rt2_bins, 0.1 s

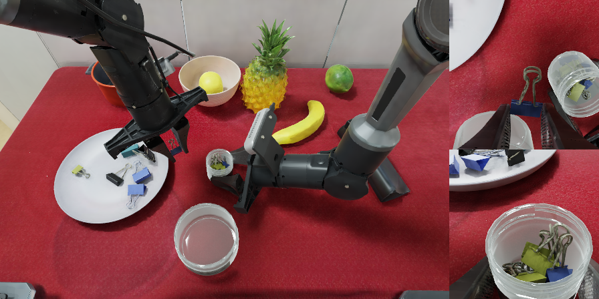R 266 -8 26, 30 85 -44, 94 -34 -1, 51. L 252 69 108, -4 -20 -98, 60 -79 14, 19. Camera -2 -22 458, 59 2 -81, 2 -100 -1

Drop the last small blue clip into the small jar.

0 128 128 128 128 128 128 135 128 123 127 125 128 129 222
